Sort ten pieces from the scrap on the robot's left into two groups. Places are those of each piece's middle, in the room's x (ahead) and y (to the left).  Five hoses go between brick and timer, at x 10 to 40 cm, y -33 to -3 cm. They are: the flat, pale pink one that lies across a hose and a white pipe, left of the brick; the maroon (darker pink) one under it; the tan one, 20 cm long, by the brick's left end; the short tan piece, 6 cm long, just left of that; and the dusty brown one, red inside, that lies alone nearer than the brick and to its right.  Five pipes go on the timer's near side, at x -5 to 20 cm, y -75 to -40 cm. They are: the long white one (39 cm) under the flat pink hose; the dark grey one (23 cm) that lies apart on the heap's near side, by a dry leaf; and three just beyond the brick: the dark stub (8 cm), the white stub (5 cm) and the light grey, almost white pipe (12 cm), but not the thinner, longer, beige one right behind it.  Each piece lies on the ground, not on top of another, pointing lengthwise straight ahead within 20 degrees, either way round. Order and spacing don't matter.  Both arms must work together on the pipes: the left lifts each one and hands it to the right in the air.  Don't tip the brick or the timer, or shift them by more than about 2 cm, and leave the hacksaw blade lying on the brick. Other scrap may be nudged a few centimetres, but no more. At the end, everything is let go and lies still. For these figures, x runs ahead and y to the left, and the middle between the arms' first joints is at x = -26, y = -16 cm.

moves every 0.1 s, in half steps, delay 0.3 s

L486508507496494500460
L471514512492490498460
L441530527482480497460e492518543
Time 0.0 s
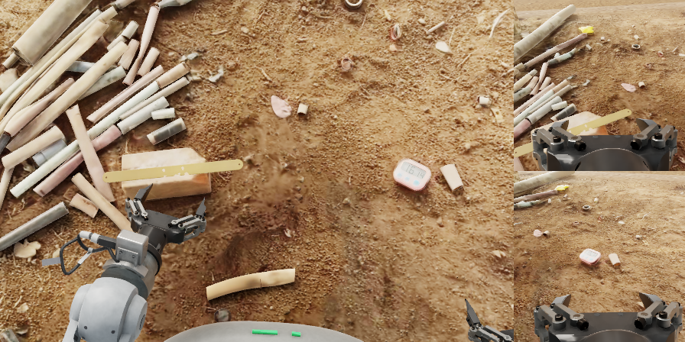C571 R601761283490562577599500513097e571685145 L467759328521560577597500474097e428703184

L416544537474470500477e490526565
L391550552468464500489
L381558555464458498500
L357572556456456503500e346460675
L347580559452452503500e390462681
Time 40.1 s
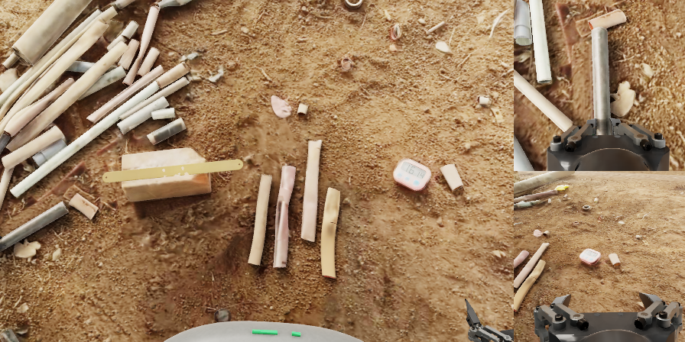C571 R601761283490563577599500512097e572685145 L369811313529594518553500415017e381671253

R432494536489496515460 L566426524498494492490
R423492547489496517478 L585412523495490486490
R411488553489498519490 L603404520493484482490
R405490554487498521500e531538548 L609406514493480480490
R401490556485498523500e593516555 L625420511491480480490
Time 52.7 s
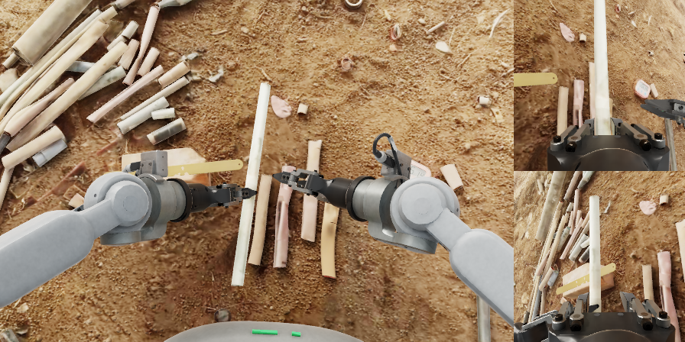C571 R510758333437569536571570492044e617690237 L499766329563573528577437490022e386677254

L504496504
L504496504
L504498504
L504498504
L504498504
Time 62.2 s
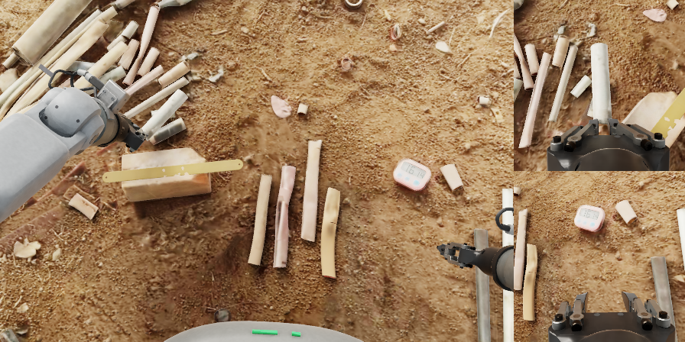C571 R587780307478592531596526490048e641659217 L446787364522593529578501437012e393667276

R359458552500498526500 L602460434482478467490e483494481
R359458552500498526500 L596460436484476469490e483490485
R359456554501498526500 L592460435484476471490
R361458552501498526500 L598462430482476469490
R361458550501498526500e454538563 L592462437484476471490
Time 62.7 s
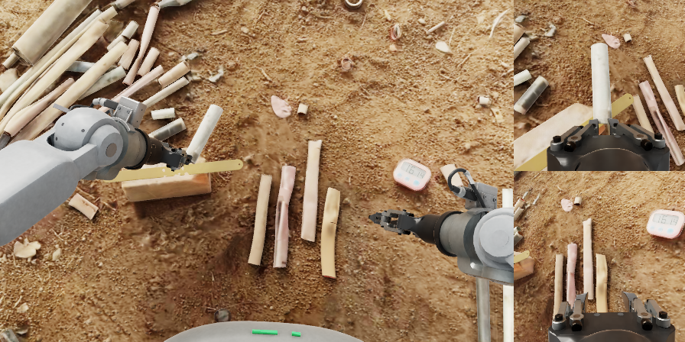C571 R553771319457585530588547491048e634671226 L471777348543588522585469459012e389668269

R363458550500500526500e452532567 L589460439486478473490
R382466541499498522500 L573466448489482477490e493502486
R400474532499498518500 L562472458489486479490e496500492
R435482522499500512500 L537482474493490488490
R457486515500500508500 L521488485496494492490
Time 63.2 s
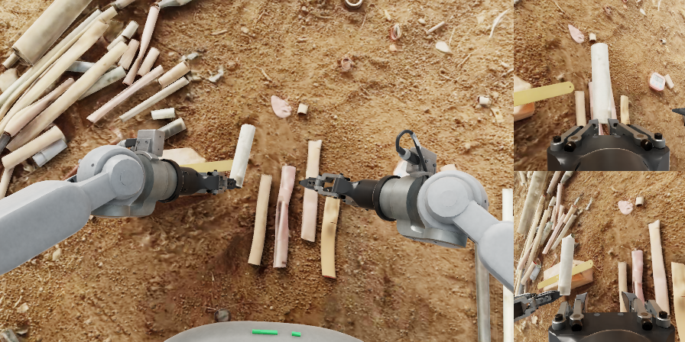C571 R520760331440574530576565492048e624681239 L494768333559578521581443483012e386670263

R482492509e499490518 L512490493
R492494506e505486516 L502494502
L500496504
R502504498 L500496502
L500496502
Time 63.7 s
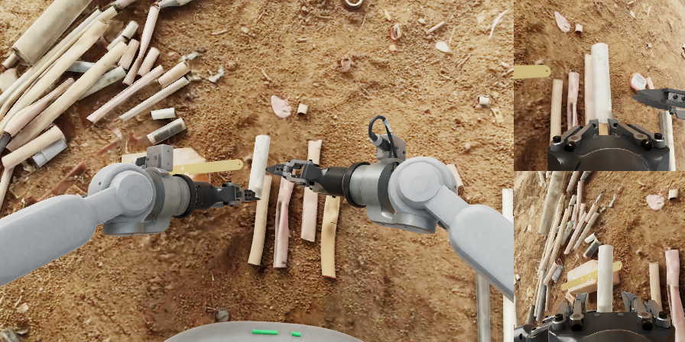C571 R508757335434569530570571492048e618685246 L501765327564574521576436491012e386671262

L500496502
L498496504
L498496504
hold
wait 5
R488512505
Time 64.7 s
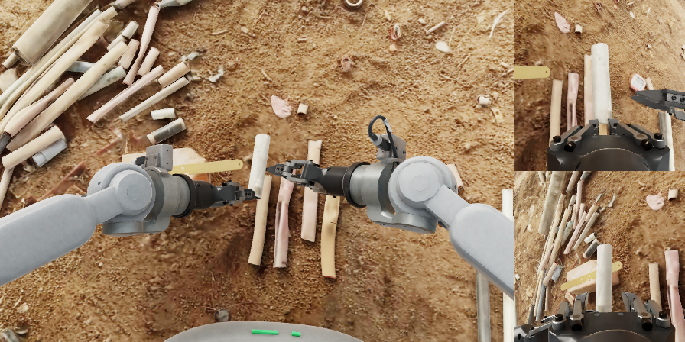C571 R508757335434569530570571492048e618684247 L501765328564573521576436491012e386671262

R479526511
R461540514
R451548517e460516538
R461536512e470506536
R476524505
R488510503500498500460
R492504500500498500460
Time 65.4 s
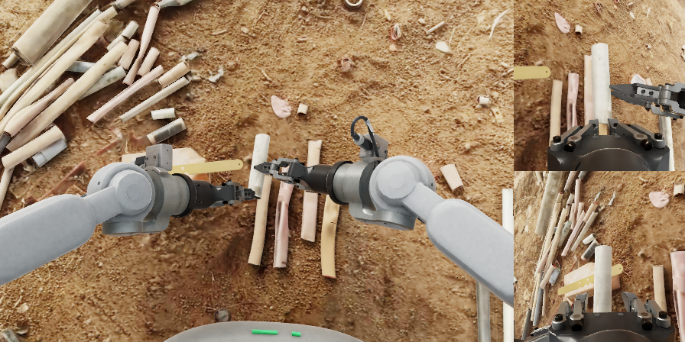C571 R501764339434569530570571492048e612687251 L501764328565573522576436491012e386671262

R494500500500500500462
R496500498500500500482e503492510
R498502498500500500485e503490510
R498502498500498500485
R498502498500498500485
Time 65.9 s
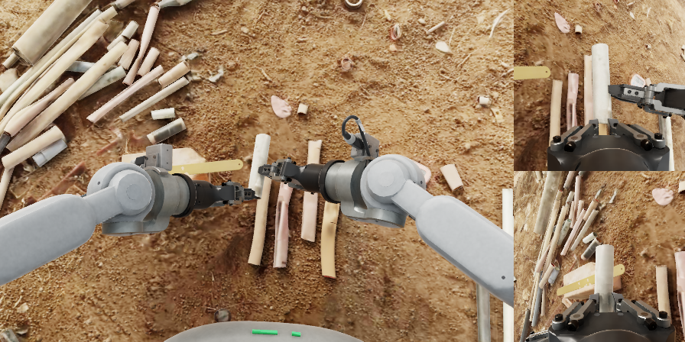C571 R499766340434569530570571492016e610687253 L501764328564573522576436492012e386671262

R500504496498500498489
R502504496498500498489
R500502498500500498489
R500502498
R500502498
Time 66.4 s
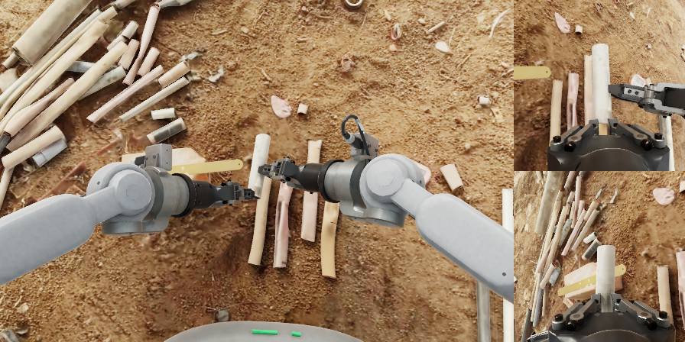C571 R499766340434569530570571492012e611686255 L501764328565573521576436491012e386671262

R500504498 L500500500500500500528
R500504498 L500500500500500500528
R508508496 L494492498500500500524
R516512497 L488486495500500500508
R543522489500500496490e524482493 L472482500502502504500
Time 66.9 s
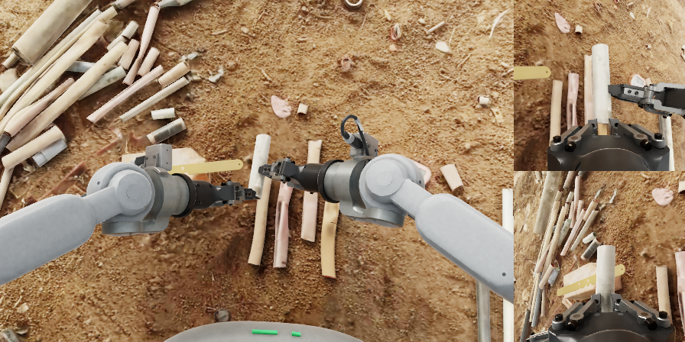C571 R499766340434569530570571492012e611685255 L501764328565573522576436491023e385670262

R563528482500500492490e533476486 L462482504502504506500
R594532471501500486490 L449488519507510512500
R608530460501500480490 L438498532509514518500
R621528449500502474490 L431518554511520525500e504474532
R625522445500502472490 L426534568514524531500e517480545
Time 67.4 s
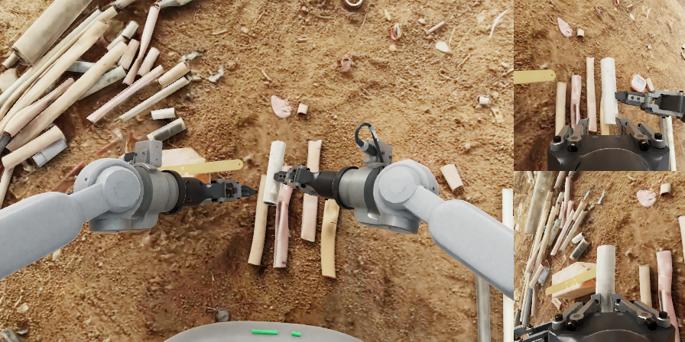C571 R509771337437571530573568492012e616682252 L496761328563575521577438488038e383667262

R627520439500500472490 L427544580516526533500
R629522438500502470490 L427552582516526535500
R627522439498502470490 L425554584516524535500
R623520439498500470490 L425552584514524535500e542480566
R627520441500500470490e533468440 L425556580514526537500e548476569
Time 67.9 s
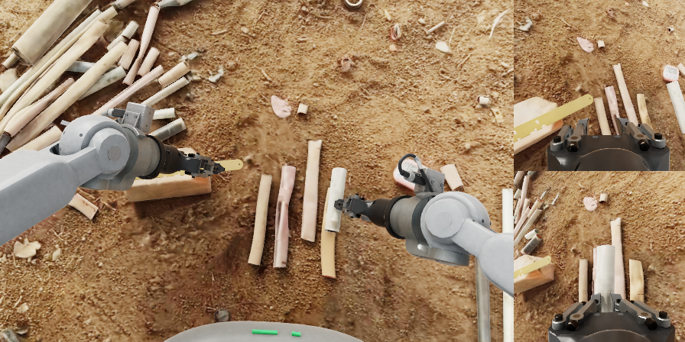C571 R540778325456584531587549491012e629673241 L480766343548585520585461464038e386662270

R627522439500502470490e528472438 L425558582516528537500
R625522441500502472490 L430568572516526535500
R623520449500502472490 L432572570514522535500
R619534445498502472490 L445572557512518529500e567510546
R609542448499502474490 L457570551509516523500e568514540
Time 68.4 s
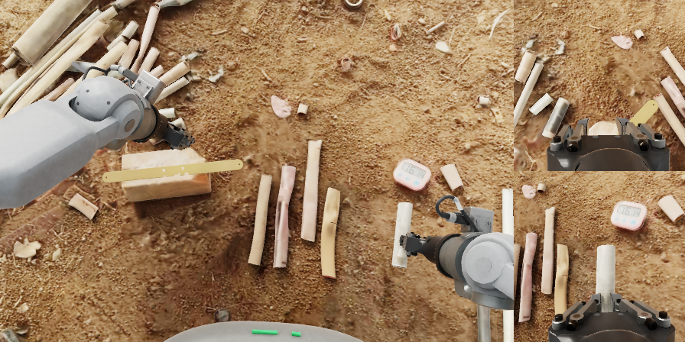C571 R572784310480593532597524490012e637665228 L464780363526594524579493439038e398661284

R584546459499502480490 L462560534507510518500
R564546468499500484490e497514482 L469550526505504512500
R533536482500500492490e493518488 L479534511500502506500
R510526495 L488522507
R498510508 L490510505
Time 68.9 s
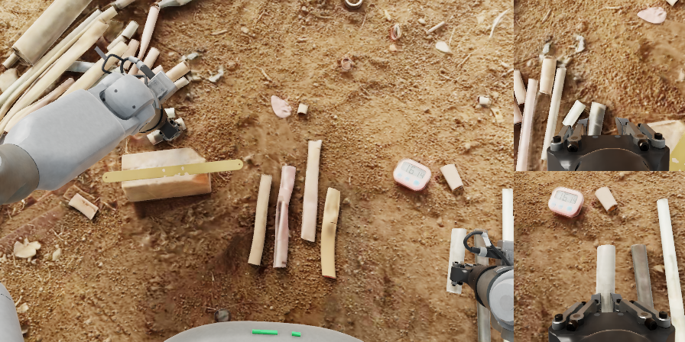C571 R598793299501595532599503489012e640660221 L456796375512595530569514429038e413664293

R496504504 L492506498
R496500502 L494504496
R496500502 L494504498
R496500502 L494504498
R496500502 L494502498
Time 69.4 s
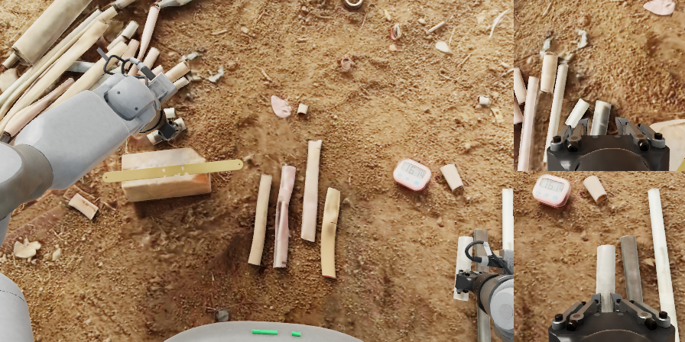C571 R601798297503595532599501489012e639663220 L455799377511595530568515428038e417667294

R496500502 L496502496
R496498502 L496504496
L496504496
L494504498
L494504498
L494502498
L496502496
L494504496
L496504496
L494502498
L494502496
L494504496
L494504496
L492502498
L494504498
L492504498
L492502498
L494502496
L494504496
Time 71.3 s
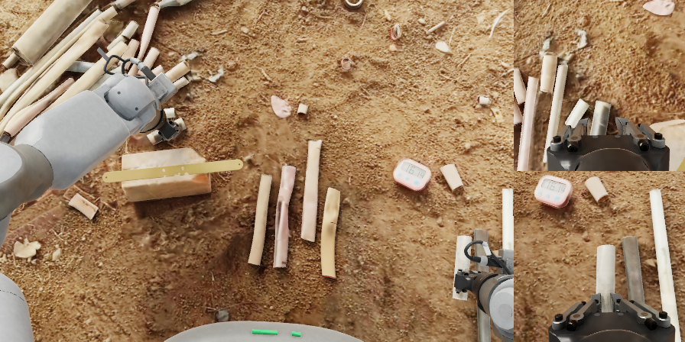C571 R601797297503595532599501489012e639663220 L455799377511595530568515428038e417667294

L494504496
L494502498
L494502498
R500506502 L496514500
R500510502 L498524504
R500520500 L502538508
R500528498 L501546512
R500534496 L493544512
R500534496 L487540511
